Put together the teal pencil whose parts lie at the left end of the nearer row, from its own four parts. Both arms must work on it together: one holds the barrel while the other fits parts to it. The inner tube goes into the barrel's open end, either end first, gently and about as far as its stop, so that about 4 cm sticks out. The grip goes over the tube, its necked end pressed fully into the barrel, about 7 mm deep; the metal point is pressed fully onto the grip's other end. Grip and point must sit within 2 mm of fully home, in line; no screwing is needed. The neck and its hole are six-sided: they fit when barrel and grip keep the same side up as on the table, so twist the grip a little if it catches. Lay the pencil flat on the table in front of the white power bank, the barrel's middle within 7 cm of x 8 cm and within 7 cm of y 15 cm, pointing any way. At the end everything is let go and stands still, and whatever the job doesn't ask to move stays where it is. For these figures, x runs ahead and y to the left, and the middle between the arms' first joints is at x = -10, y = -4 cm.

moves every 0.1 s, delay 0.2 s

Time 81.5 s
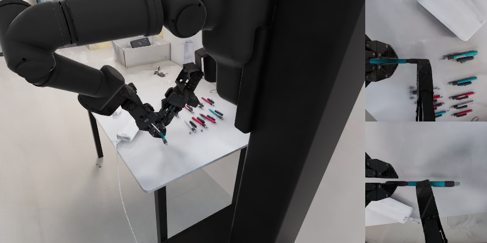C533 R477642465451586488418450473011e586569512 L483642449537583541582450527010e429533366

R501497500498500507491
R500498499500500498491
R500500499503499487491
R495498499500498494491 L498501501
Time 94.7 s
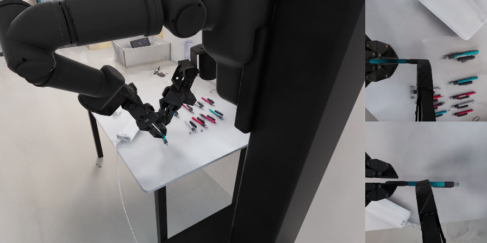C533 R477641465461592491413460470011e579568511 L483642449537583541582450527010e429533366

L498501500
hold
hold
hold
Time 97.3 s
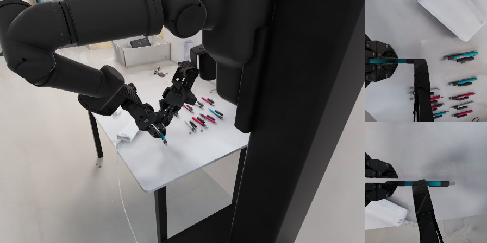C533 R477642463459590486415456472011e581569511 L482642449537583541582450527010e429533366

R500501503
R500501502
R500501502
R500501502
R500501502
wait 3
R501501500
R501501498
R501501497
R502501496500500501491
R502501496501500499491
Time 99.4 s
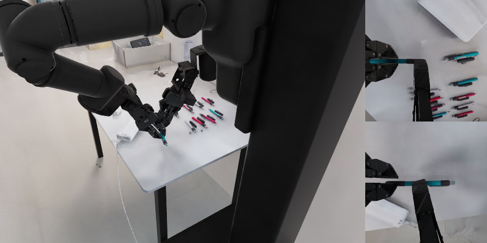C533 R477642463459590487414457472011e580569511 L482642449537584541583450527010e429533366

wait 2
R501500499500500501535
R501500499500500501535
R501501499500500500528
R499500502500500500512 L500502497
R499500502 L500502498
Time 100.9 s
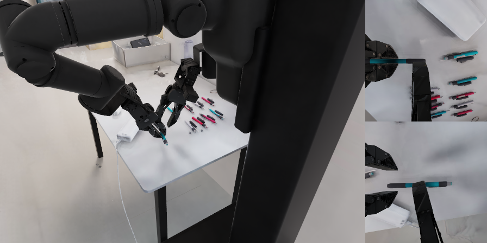C533 R481639464462592489411460476044e583569512 L483642450537583541582450527010e429533366

R529507500499514488500
R529509498500513488500
R529509495499513489500
R527509495499512490500
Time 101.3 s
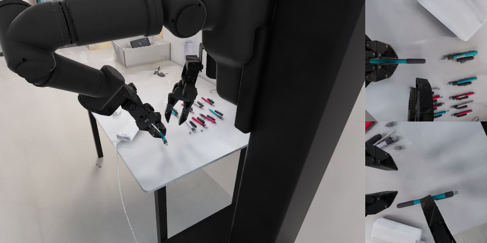C533 R492640468476597497403476496044e584571510 L483642449537583541582450527010e429533366

R523508495499510491500
R518507495499508492500
R510504496500504496500
R509504497500503497500
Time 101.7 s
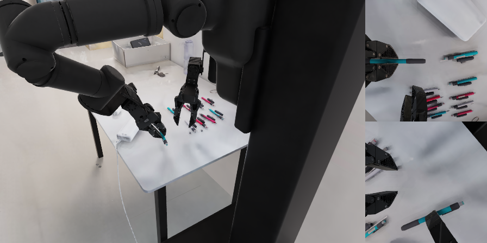C533 R503643468490600499402490515044e583574507 L482642449537583541582450527010e429533366

R511504497499504496500
R510504497499504496500e492496502
R509503497500503496500e491494504
R507502499501502497500
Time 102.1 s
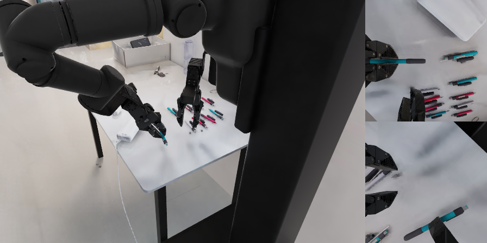C533 R506645468494600500402494520044e582574506 L482642449537583541582450527010e429533366

R507502498500502497500
R508503498500503497500
R505502499500502498500e493494504
R503502498e493494504
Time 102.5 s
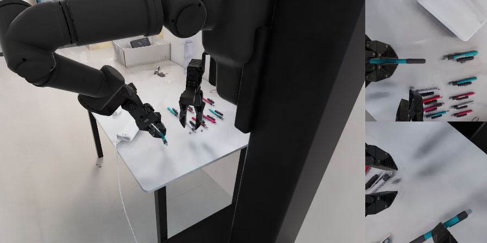C533 R509645468498600500403498525044e580573507 L482642449537583541582450527010e429533366

hold
R501500498
R501500497
R501500498
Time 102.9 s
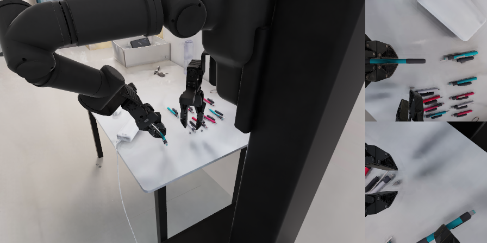C533 R510646468499600500404499526044e579572508 L482642449537583541582450527010e429533366

hold
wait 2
R500506499500498500474
R500510499500497500474
R502509500500499499481
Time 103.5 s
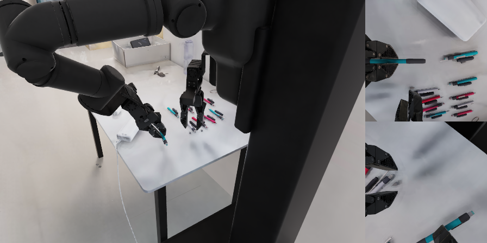C533 R510646467499600500403499525041e579572508 L482642449537583541582450527010e429533366

R502508500500499499493
R501509500
R502509500500498500500
R502509500e500498501
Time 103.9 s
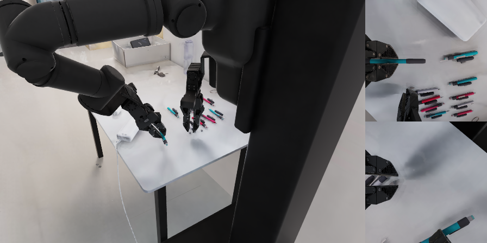C533 R509649467499600500403499522019e579572508 L482642449537583541582450527010e429533366

R502509501500499499500e499498501
R501508502501498499500
R500505501
R500502500
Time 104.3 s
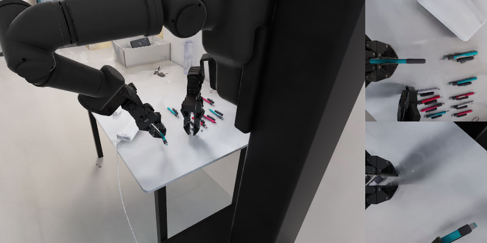C533 R510652467500600500402500520019e579572508 L482642449537583541582450527010e429533366

hold
hold
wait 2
R500501500500500500481
R500500500500500500481
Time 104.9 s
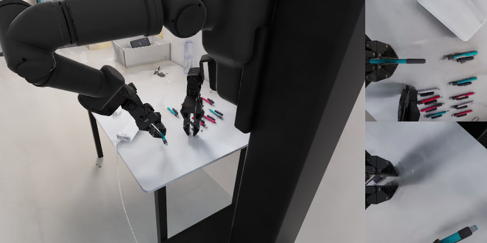C533 R510653467500600501402500519019e579572507 L482642449537583541582450527010e429533366

R500501501500500500488
R501499501500500500495
R501499501500501500495
R501499501500501500495
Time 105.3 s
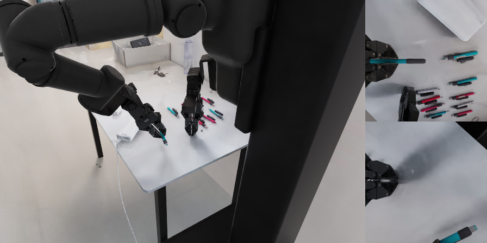C533 R510653467500600500402500519006e579572507 L482642449537583541582450527010e429533366

hold
hold
R499500499500496500495
R498500497500493500495
R497500497500490500495
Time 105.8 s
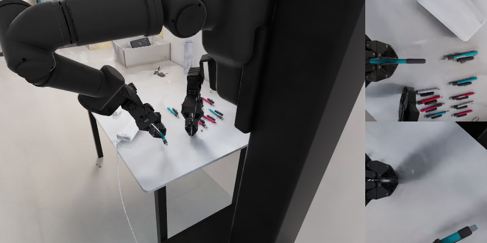C533 R510653467500600500402500518006e579572508 L482642449537583541582450527010e429533366

R496500496500488500495
R496499498500492500495
R496500498501492501495
R496500496501489501495
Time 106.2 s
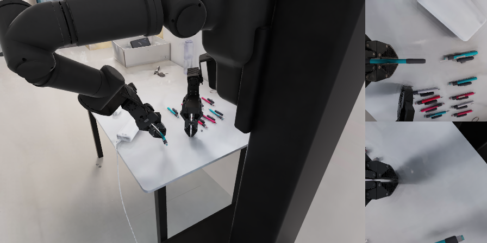C533 R509653465500600500400501504006e578570509 L482642449537583541582450527010e429533366

R497500497500492500495
R498500500
hold
R498499501
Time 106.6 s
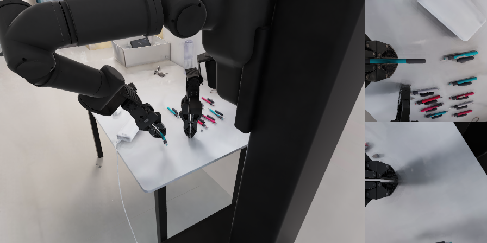C533 R508653463500600500400500493006e577569510 L482642449537583541582450527010e429533366

R498499501
hold
hold
hold
hold
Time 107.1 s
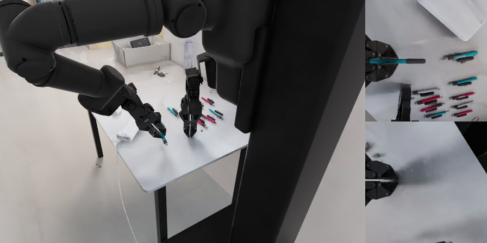C533 R508653464500600500400500493006e577569510 L482642449537583541582450527010e429533366

R500500500500500500519
R500500499500500500519
R500500499500500500515
R500500500500500500506
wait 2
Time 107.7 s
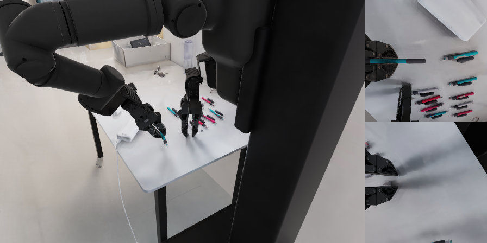C533 R508653463500600500400500493023e576569510 L482642449537583541582450527010e429533366

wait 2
R500500502500496500500
R499500504500492500500
R499500508501488500500
R499500509501485500500
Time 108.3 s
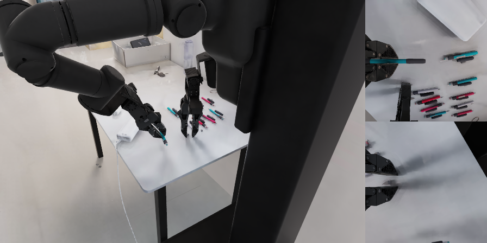C533 R508653463500600500401500489023e576568511 L482642449537583541582450527010e429533366

R500501507501491500500
R500501508501491500500
R500501506500486499500
R500501508500492499500
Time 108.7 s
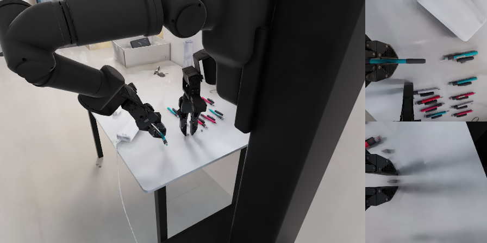C533 R507653465499600500404499472023e576564514 L482642449537583541582450527010e429533366

R499500505e503501500
hold
hold
hold
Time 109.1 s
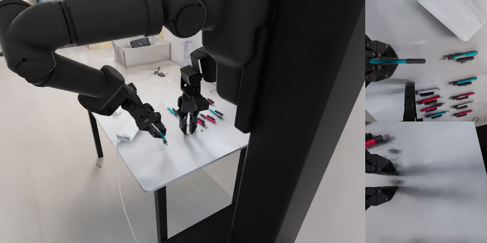C533 R506653467500600500407500463023e576562515 L482642449537583541582450527010e429533366

R502501501
hold
hold
hold
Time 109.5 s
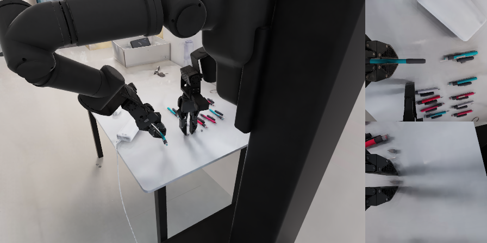C533 R507653467500600500407500464023e576562515 L482642449537583541582450527010e429533366

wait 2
R500500500500500500477
R500500500500500500477
R500500500500500500485
hold
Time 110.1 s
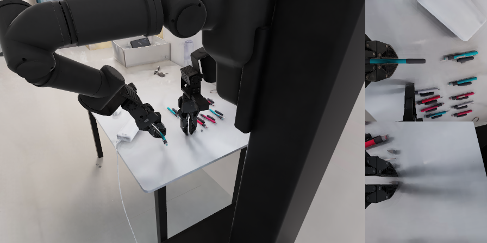C533 R507653467500600500407500464006e576562515 L482642449537583541582450527010e429533366

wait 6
R499490500
R498481500500500501496
R484479505499500509496
R473482510498501515496
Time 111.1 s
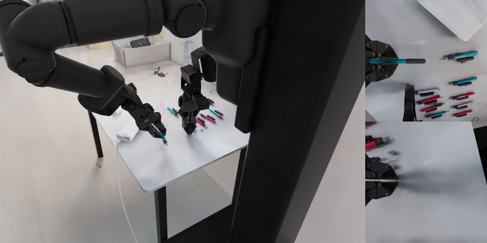C533 R507651467500600500407500463006e577562515 L482642449537583541582450527010e429533366

R469487514498502517496
R468491513498502518496
R469494512497502518496
R470494511497502517496
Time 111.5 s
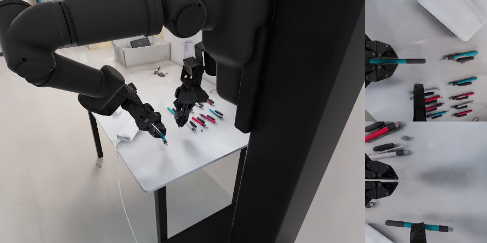C533 R496644471479598497409480465006e581560518 L482642449537583541582450527010e429533366

R483497509499502509496
R485498505499501507496
R479497504498501510496
R480497506499501509496
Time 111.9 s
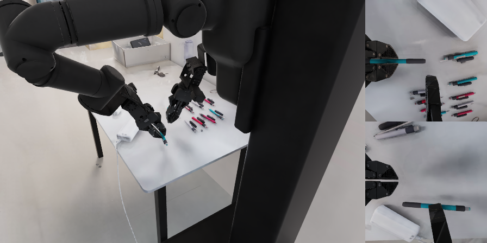C533 R485642475460592495414461468006e586561518 L482642449537583541582450527010e429533366

R488499504499501505496
R491500497
R492500492
R493499490500500501496
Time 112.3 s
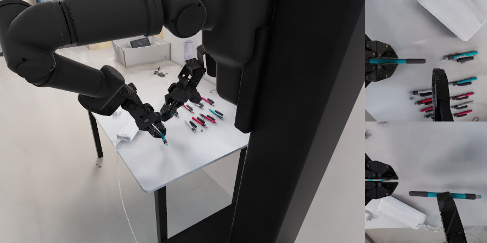C533 R479641476451587494418452470006e586562517 L482642449537583541582450527010e429533366

R494500492
R495501492
R496501492499499501496
R496501492
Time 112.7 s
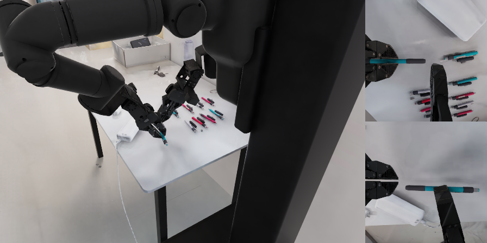C533 R476641474450587494418451470006e584563516 L482642449537583541582450527010e429533366

R497501493
R498501495
R499501498
hold
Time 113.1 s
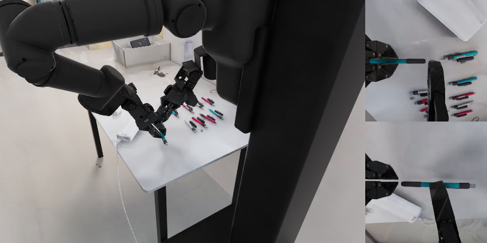C533 R475641471449586493419450470006e583564515 L482642449537583541582450527010e429533366

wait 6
R502500499
R503500497
R503499496
R502500497
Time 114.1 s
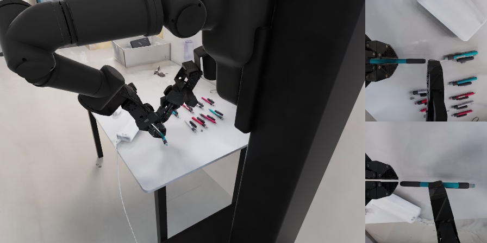C533 R475641471450586493419450470006e582564515 L482642449537583541582450527010e429533366

hold
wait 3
R501500498
R502500497
R502500496
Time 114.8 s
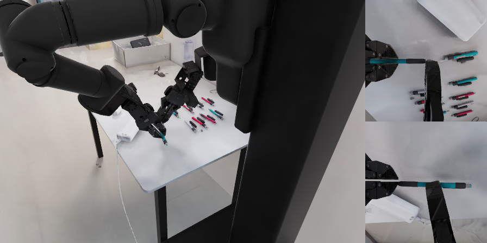C533 R475641470449586493419450470006e582565515 L482642449537583541582450527010e429533366

R501500496
R502501496
R502501495
R501500496
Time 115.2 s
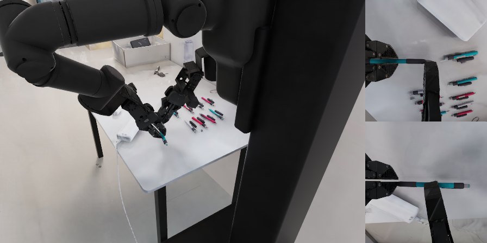C533 R476641469449586494419450470006e583565515 L483642449537583541582450527010e429533366

R501500496
R501500497
R501500497
R501500497
R501500497
R501500497
R500500498
hold
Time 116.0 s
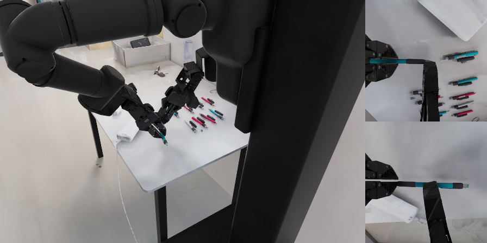C533 R476641468449586494419450470006e583565514 L483642449537583541582450527010e429533366

hold
R500501499
R500501498
R501501498
R501501497
R501500498
R501500498
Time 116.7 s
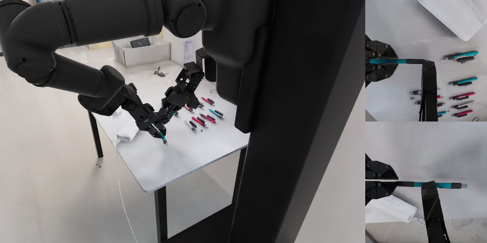C533 R476641468449586494419450470006e583565514 L483642449537583541582450527010e429533366

R501500498
R501500498
R501500498
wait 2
R500500500500500500526
R499501502500500500526
R503494508500500499521
R506486515501500498508
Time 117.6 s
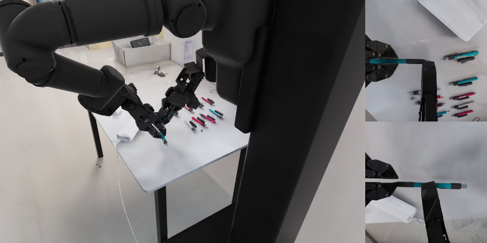C533 R477641468450586494419450470015e583565514 L482642449537584541582450527010e429533366

R507485532502502493500
R508488540502502488500
R502490536502502492500
R501490536503502493500
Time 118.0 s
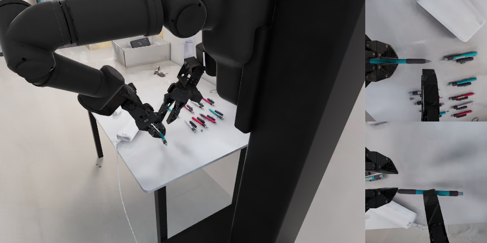C533 R482639471459591492415459469030e584561517 L482642449536583541582450527010e429533366

R506493534502502490500
R502491536502502491500
R498493524502502496500
R497494520502502497500
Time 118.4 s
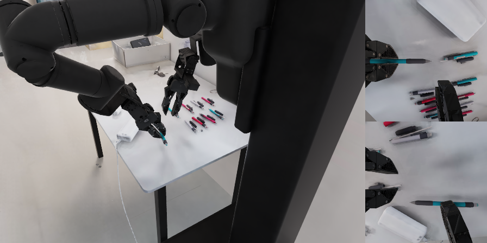C533 R486637482473596493409472469030e582555521 L482642449537583541582450527010e429533366

R501495518501501496500
R499494520502501497500
R498494518502501497500
R498495516501502497500
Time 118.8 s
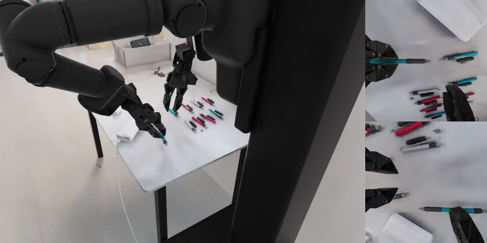C533 R487636488480598494408479468030e580552522 L482642449537583541582450527010e429533366

R497495515501502498500
R498495514501501498500
R498495513501501498500
R497495513
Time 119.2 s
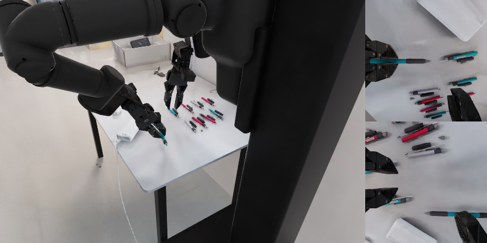C533 R489636491485599495407484468030e579550522 L482642449537583541582450527010e429533366

R496496510
R496496508
R496496507
R496496507
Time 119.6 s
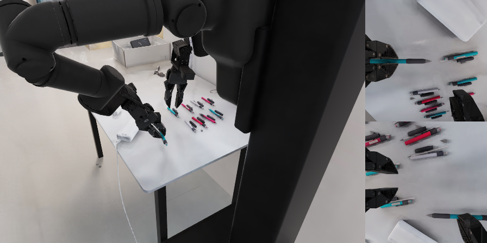C533 R489635493487599495406486468030e579549523 L482642449537583541582450527010e429533366

R496497507
R498498506
R499499503
R499499502
hold
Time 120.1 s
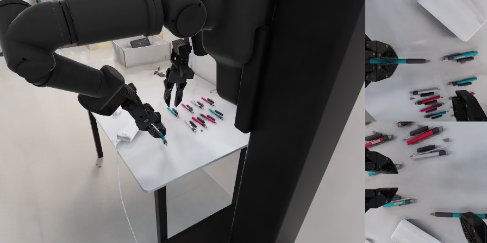C533 R488635494486599495406486469030e579549523 L482642449537583541582450527010e429533366

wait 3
L500502501499500504490
L500505501498500508490
L502505502497501511490
L501506502495500514490
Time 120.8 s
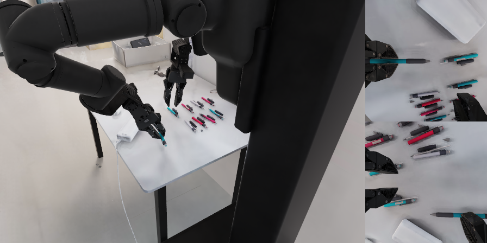C533 R488634494486599496406485469030e579549523 L482643449531586539585456528010e429535367

L503506503496500514490
L504506504496501514490
L503507502495501515490
L504507504496500514490
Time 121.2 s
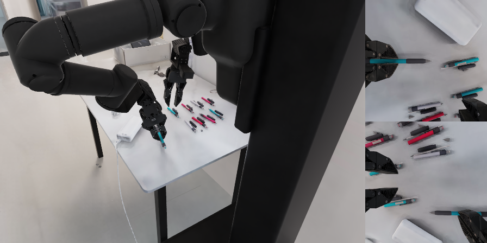C533 R488634494486599496406485469030e579549523 L481646450514593533592476531010e430542369

L504507502498500509490
L503507501499500505490
L499509499498500504490
L501509499498500504490
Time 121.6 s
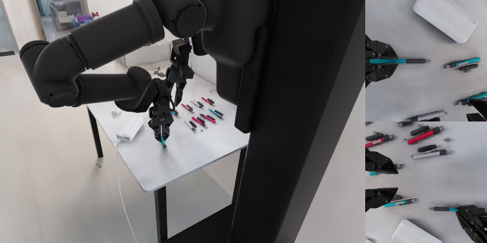C533 R488634495486599496406485469030e579549523 L482649451497596529595493531010e433553374

L500508499498500504490
L501506499499500503490
L500504499
L500502498
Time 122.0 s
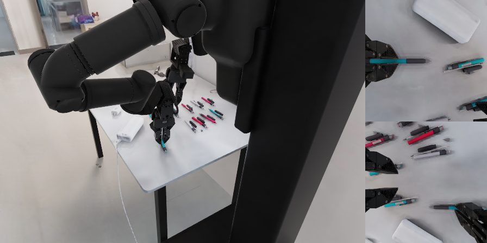C533 R488634495486599496406485469030e579549523 L482652451492596527595499531010e434557376

hold
L499501498
L499501498
hold
hold
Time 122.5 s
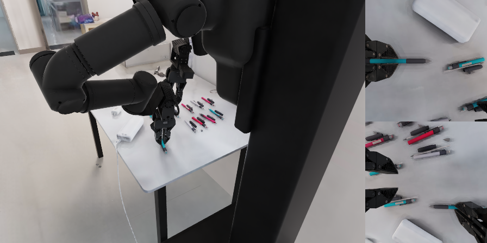C533 R488634495486599496406485469030e579549523 L482652451491596527595500531010e435558376

L500501499499500500520
L500500499499500500520
L500500501500500500517
L500499502500500500507
hold
